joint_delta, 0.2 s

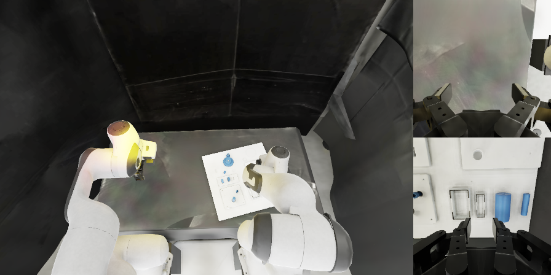R joints -22 -21 10 -171 3 146 -71, 286 -325 108, -8 -1 -100, 18 -98 0, 32. L joints 0 -41 -1 -153 1 112 45, 331 248 311, 1 2 -100, -100 3 -1, 85. Camera -85 -27 1222, 52 -1 -85, -5 -100 -2

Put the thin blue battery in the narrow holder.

R430569438532457560416501
